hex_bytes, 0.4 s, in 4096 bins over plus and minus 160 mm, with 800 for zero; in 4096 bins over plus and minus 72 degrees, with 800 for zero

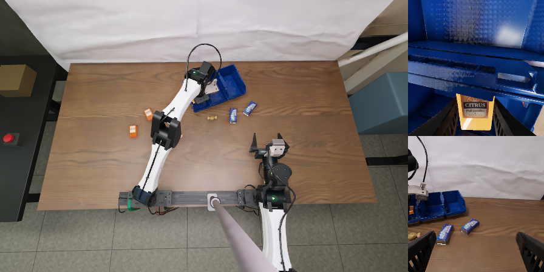R 252 720 221, 2 8 100, 100 -6 -2, 94. L -36 856 478, -5 97 24, 42 24 -88, 37. Camera 913, -1 96 29, 100 1 0

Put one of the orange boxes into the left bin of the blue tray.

8008008008008008000007ED8468C47CF80480BFFF
